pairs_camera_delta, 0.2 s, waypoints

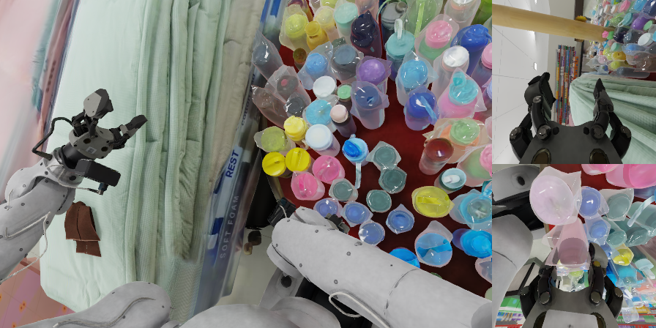R 201 169 733, 44 16 89, 54 -83 -12, 55. L -230 -106 587, 74 -66 -13, 46 35 82, 75. Camera 977, -44 -16 -88

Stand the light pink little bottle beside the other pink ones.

R: position x=+24 y=+9 z=+49 rotation rx=-0.5 ry=-0.2 rz=-1.3 grip=-19 | L: position x=+1 y=+0 z=+0 rotation rx=-0.1 ry=-0.3 rz=+0.3 grip=+1
